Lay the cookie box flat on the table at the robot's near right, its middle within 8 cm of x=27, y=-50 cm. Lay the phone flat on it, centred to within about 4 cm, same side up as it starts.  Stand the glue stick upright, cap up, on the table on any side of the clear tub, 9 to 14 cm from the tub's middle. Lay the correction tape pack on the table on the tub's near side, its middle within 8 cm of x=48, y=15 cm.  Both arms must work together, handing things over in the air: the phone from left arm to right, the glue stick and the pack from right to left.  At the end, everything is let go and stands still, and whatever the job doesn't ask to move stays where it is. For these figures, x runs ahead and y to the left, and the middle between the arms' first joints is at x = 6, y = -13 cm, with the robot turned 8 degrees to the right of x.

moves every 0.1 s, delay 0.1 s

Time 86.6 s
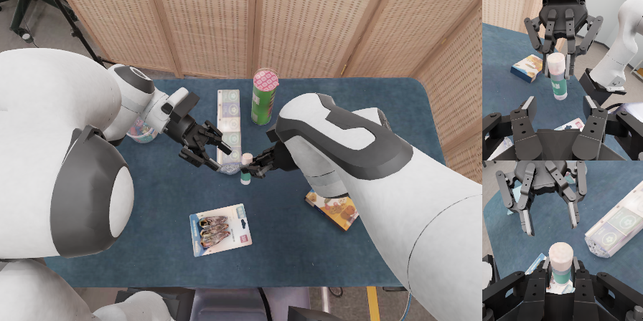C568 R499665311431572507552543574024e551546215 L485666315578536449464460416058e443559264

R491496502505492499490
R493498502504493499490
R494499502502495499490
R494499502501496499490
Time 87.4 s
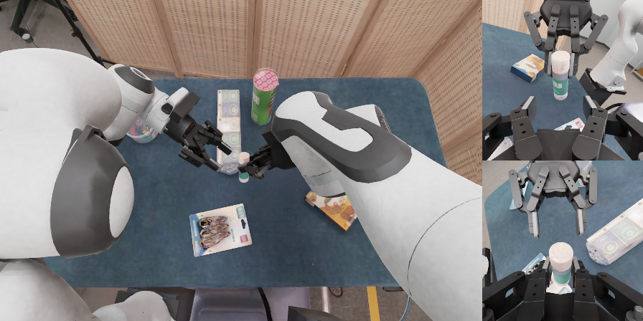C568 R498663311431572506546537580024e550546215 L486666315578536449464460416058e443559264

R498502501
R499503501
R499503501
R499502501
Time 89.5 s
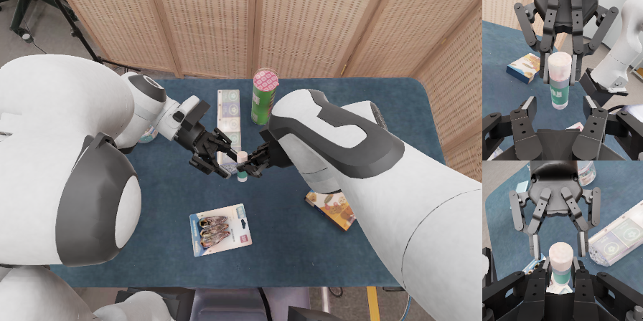C568 R497664312431573505546538580024e550546216 L492669311578537449464459416058e445559263

L511501495
L511501496
L511501496
L511502496
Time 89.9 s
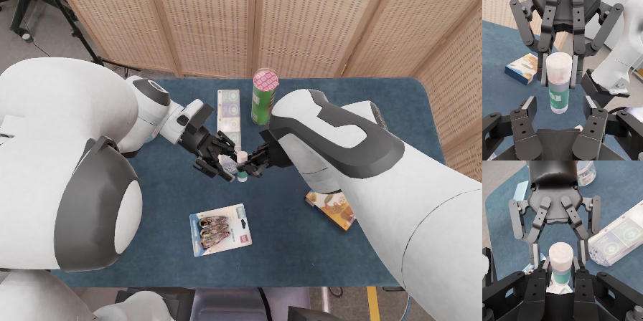C568 R497664312431573505546538580024e550546216 L494670310578537449465459416058e446558262

L511502495
L509501496
L507500498
L505499500
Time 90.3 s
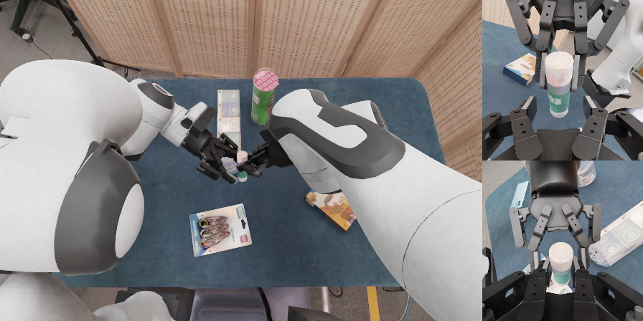C568 R497664312431573505546538580024e550546216 L496671308578537449465459416058e447558262

L504498501
L504498501502500498460
L504499501502500498460
L503499500501500498460
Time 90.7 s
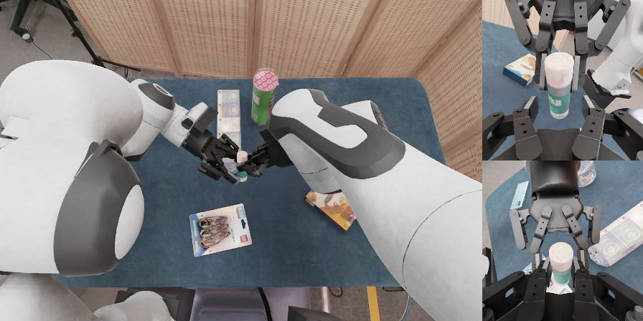C568 R497664312431573505546538580024e550546216 L496671308578537449464459416049e447558262

L502499500501500499460
L500499500500500499465
L499499501500499499475
L498499501500499499477
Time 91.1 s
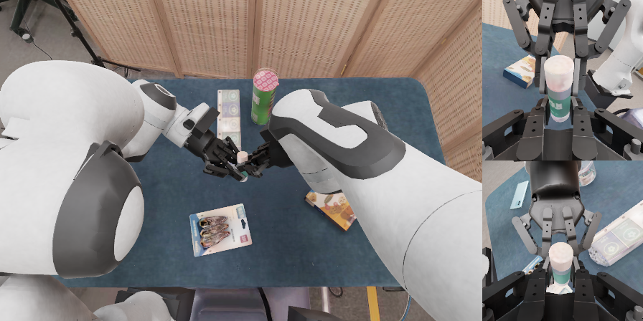C568 R497664312431573505546538580024e550546216 L498671308578536449464460416023e447558261

L498499501500500499477
L498499501500500500477
L498499501
L498499501
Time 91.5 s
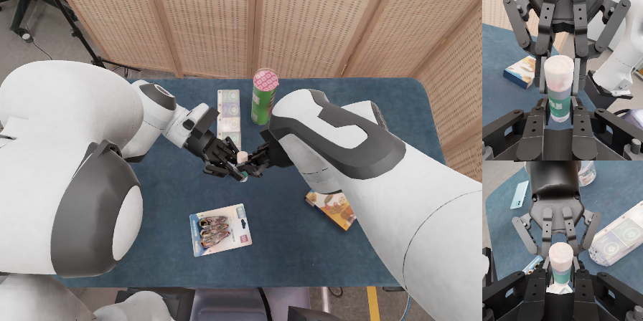C568 R497664312431573505546538580024e550546216 L498671308579536450464460415023e446558262

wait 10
R501501499500500500537
R501501499500500500537
R501501499500500500536
R500499501500500500527
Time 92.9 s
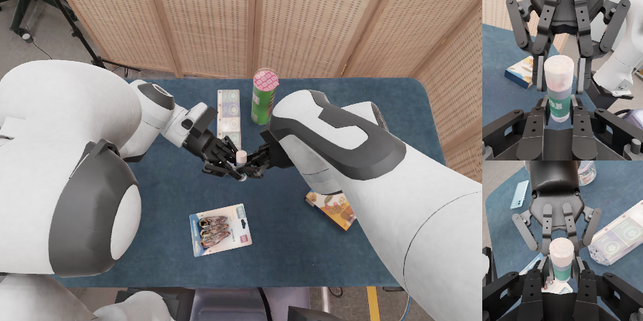C568 R497664311431573505546538580038e550546216 L496671309579536451465461415023e446558262

R501494503501500500518 L505500497
R504491503501500500508 L507500496
R512483502 L506500496
R520476500 L505501497
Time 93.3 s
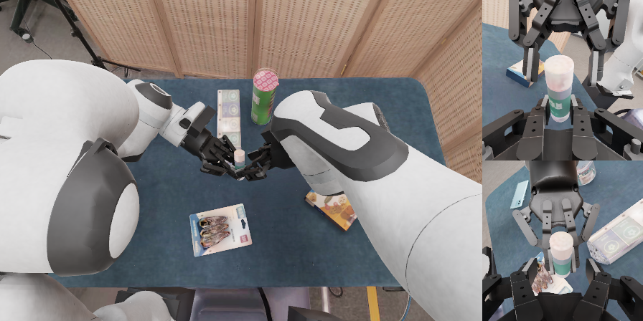C568 R498663311431573505546538580060e551546215 L496671309579536451465461415023e446558262

R520478493503496495525 L499500499
R517483485506492490525 L492500501
R503498477509488486522 L479502505500498501490
R491511473510486483512 L467502508501496502490
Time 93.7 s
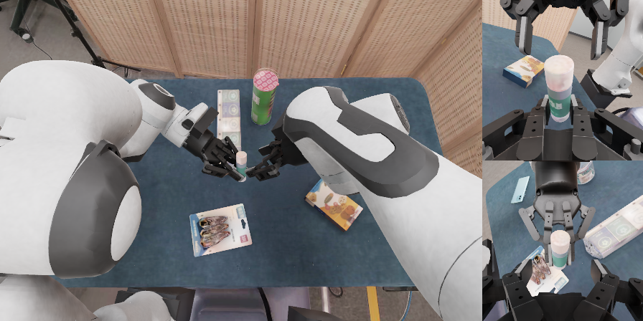C568 R504658310434575504544533584077e552545209 L496671308578537449464461416023e446558261

R483522473511485481500 L456505512502492506490
R479528474512484479500 L450507514504489510490
R478529476512483479500 L449509514505485513490
R479528478511483479500 L451509511506483514490
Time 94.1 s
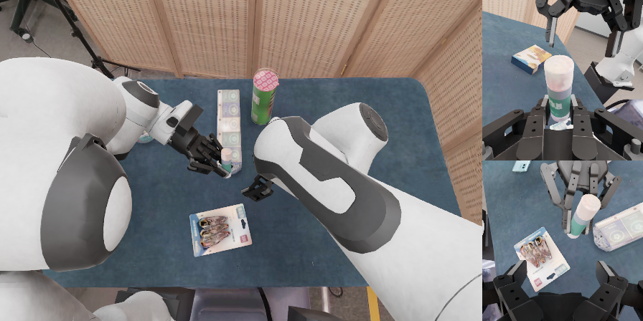C568 R500664301448585501533519592085e551544204 L485673312578543454471461413023e443557261

R480527479511482480500 L453509509505481514490
R480527480510482480500 L454508507505480514490
R479527481509482481500 L454509507505479513490
R478528482508482481500 L454509507505478512490
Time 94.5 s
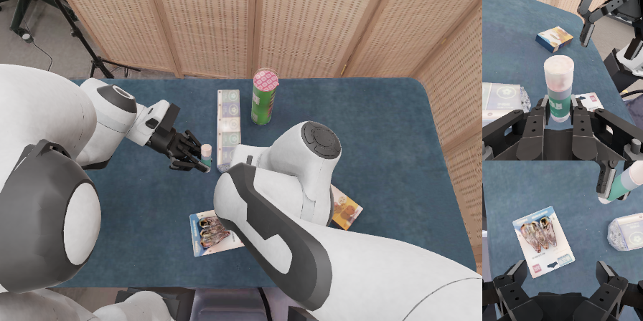C568 R495671292466594499517507598085e549544203 L471677317577557470490465407023e438553256

R476530483507481482500 L453509506505477510490
R474531484506480483500 L453509507505477509490
R472533484505480484500 L453509508506476508490
R471534484504481485500 L455508509506475507490
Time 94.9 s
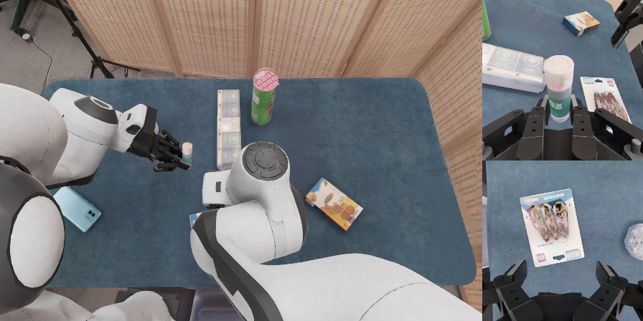C568 R491679284486599498498501600085e545545205 L457680321573567488511471405023e433550250

R472537489503485489500 L456509510507474505490
R472539494502488493500 L456509510507474504490
R476535501501493498500 L454510510508475503490
R478529505501496501500 L453511509509476503490
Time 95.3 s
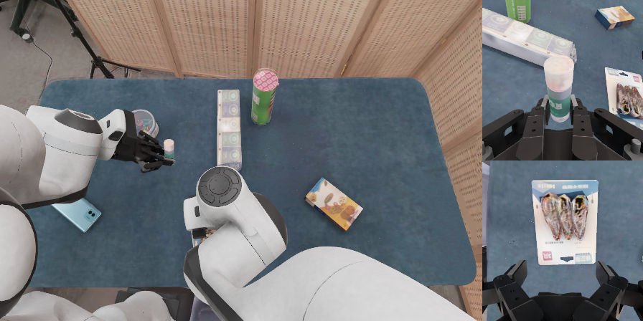C568 R489688278502600499482501598085e542546212 L444683325569572509534479408023e429549246

R480520507501498503500 L452511509510476502490
R481511509501499503500 L452512509510476501490
R483506509502500503500 L451513509510476500490
R484503510502500503500 L449515509510477500490
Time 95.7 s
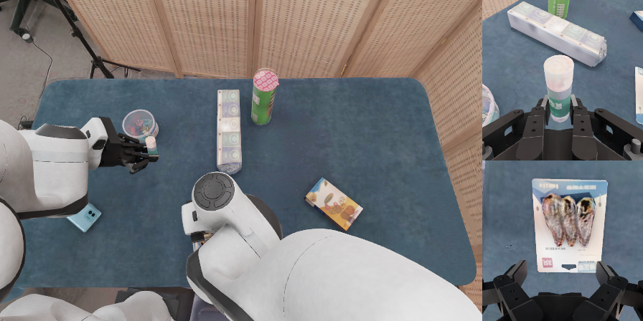C568 R487694277503600498480502598085e540548218 L431685329563571531553489416023e427549246

R485503509502500503500 L448517510509477499490
R485503508502499503500 L447519510509477499490
R487504506 L448520510509478497490
R490504504 L448520511510479496490
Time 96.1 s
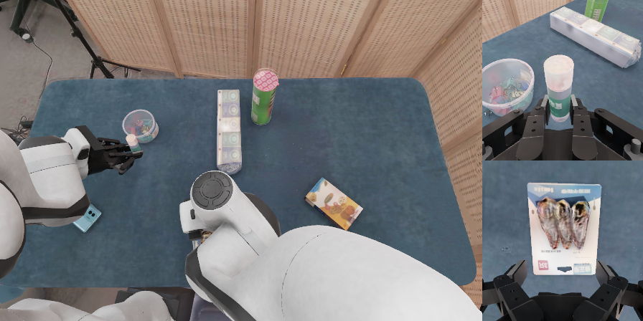C568 R485693279501600500480500598085e539548220 L417687333556566551570496429023e426550249

R494503501 L448523512511480495490
R497501499 L448525513511481496490
L460523510507486497490
R500498499 L471530507504491499490
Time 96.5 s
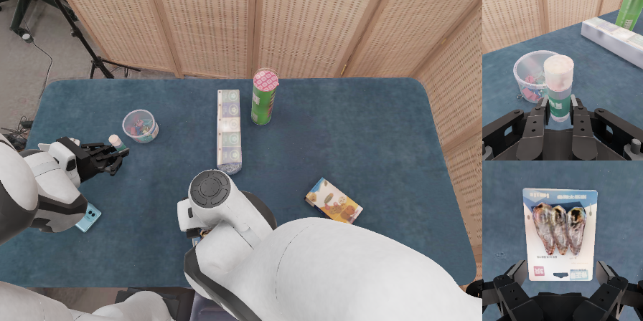C568 R483695280500600500480500598085e538549222 L405691336548556567582499442023e424554257

R500498499 L481532506502494499490
R501498499 L486533506502495500490
R501498500 L489529504501496500490
R502498500 L490527503500497500490
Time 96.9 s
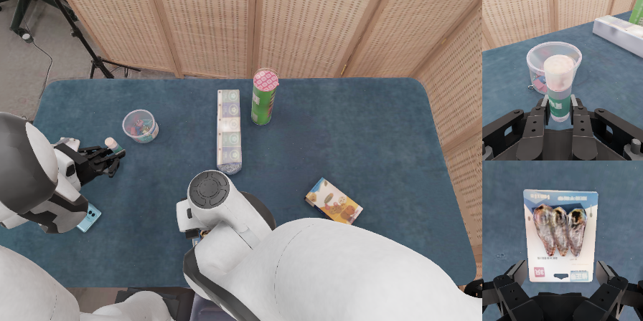C568 R483695280500600500480500598085e538549222 L401697337546553571584500446023e423559265

R502498500 L490524502500497500490
R502498500 L490521503500497500490
R502498500 L490519502501497500490
R502498500 L491519502501497500490
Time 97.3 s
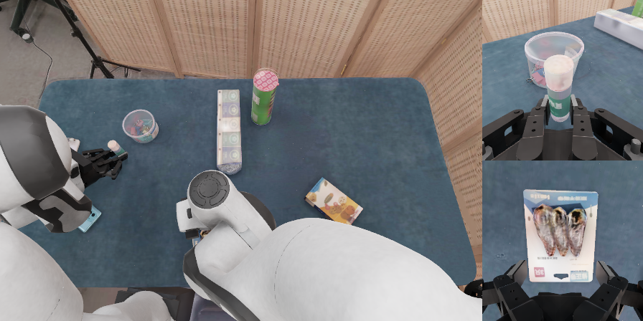C568 R483695280500600500480500598085e538549222 L401701337546554571584499446023e424562270

R502498500 L491519502501496500490
R502499499 L491516501501496500490
R502500499 L491515501500497500490
R502500498 L491514501500497500490
